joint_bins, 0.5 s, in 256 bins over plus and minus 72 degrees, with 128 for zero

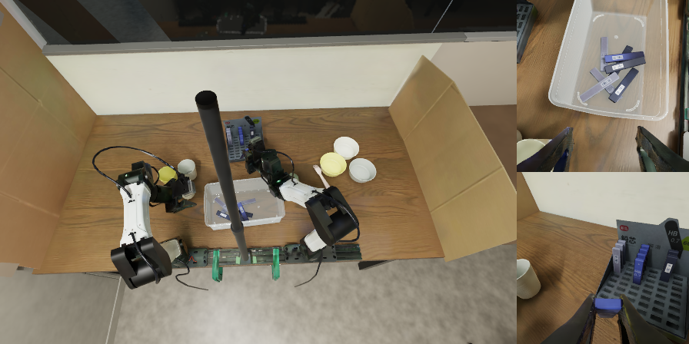R joints 31 85 39 31 -4 4, 378 -14 187, 78 55 -29, 55 -83 -10, 18. L joints 17 65 56 -82 43 97, 182 189 187, 18 -66 -73, -97 -24 -2, 51. Camera -166 -43 1007, 48 -2 -88, -4 -100 0

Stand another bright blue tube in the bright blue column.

131 161 156 125 157 145 12 129 127 128 128 128 128 143
